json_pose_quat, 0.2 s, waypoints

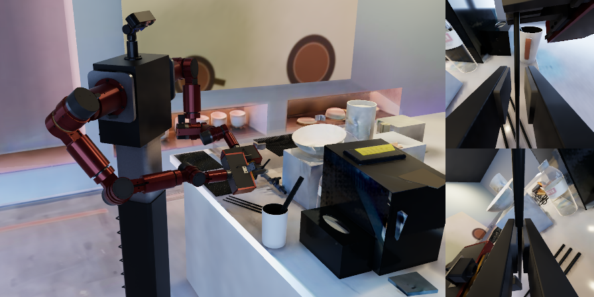R 544 -25 206, 63 77 -9, 52 -50 -69, 4. L 496 21 156, 65 -64 -42, -70 -71 0, 14. Camera 990 -1675 915, -32 88 -34, 94 34 0
{"right": {"position": [0.544, -0.025, 0.206], "rotation": [0.497, -0.738, -0.045, -0.454], "gripper": 0.004}, "left": {"position": [0.496, 0.021, 0.156], "rotation": [0.203, 0.780, -0.321, 0.498], "gripper": 0.014}}

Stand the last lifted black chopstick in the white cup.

{"right": {"position": [0.550, -0.031, 0.216], "rotation": [0.475, -0.745, -0.060, -0.465], "gripper": 0.000}, "left": {"position": [0.496, 0.022, 0.155], "rotation": [0.201, 0.781, -0.322, 0.496]}}
